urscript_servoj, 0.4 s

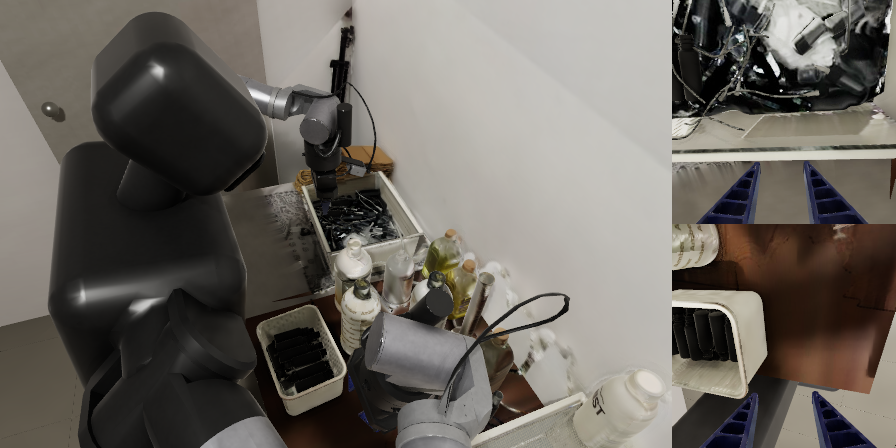R joints -46 -88 44 -135 -98 69 -34, 216 -191 198, -6 30 -95, 0 -95 -30, 39. L joints -52 78 -51 -100 81 79 64, 367 338 147, 6 2 -100, -20 -98 -3, 33. Camera 65 -454 906, 28 66 -70, 92 -39 0
servoj([-0.8074, -1.5390, 0.7742, -2.3578, -1.7119, 1.2029, -0.5966]) # right
rq_move(158) # right
servoj([-0.9105, 1.3573, -0.8843, -1.7535, 1.4064, 1.3866, 1.1253]) # left
rq_move(173) # left

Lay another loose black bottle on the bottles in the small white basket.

rq_move(157) # right
servoj([-0.8975, 1.2164, -0.8534, -1.2832, 1.3033, 1.3396, 1.5103]) # left
